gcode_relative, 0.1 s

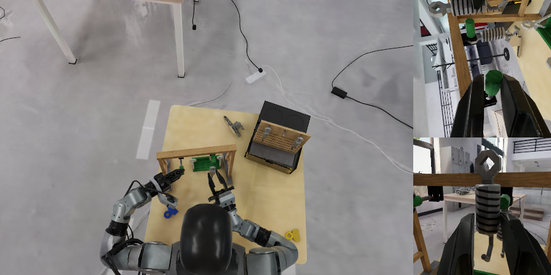R 271 -2 198, 84 45 31, 47 -88 -1, 21. L 269 107 207, 63 -75 -22, -3 26 -97, 14. Camera 9 22 1073, 42 1 -91, 7 -100 2

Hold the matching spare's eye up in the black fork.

T1 G91 G1 X-0.4 Y4.8 Z-2.6 A-0.1 B0.0 C0.5 S0.0
T2 G91 G1 X0.0 Y0.0 Z0.0 A0.0 B0.0 C0.0 S0.0
